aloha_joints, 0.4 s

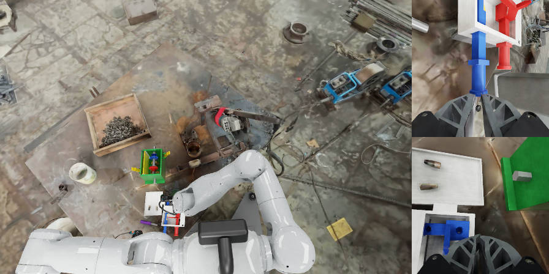R joints -8 -97 -30 -101 99 35 -42, 256 208 60, 30 39 -87, 95 -9 29, 2. L joints 114 18 -19 -117 -96 -18 -35, 33 257 53, 16 -71 -68, -7 -70 71, 4. Camera 51 39 1213, 41 -2 -91, -5 -100 -1
[1.988, 0.321, -0.335, -2.048, -1.678, -0.314, -0.611, 0.05, -0.146, -1.700, -0.516, -1.766, 1.732, 0.619, -0.740, 0.03]

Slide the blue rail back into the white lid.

[1.958, 0.325, -0.399, -2.055, -1.712, -0.236, -0.601, 0.05, -0.146, -1.700, -0.518, -1.766, 1.730, 0.617, -0.740, 0.02]
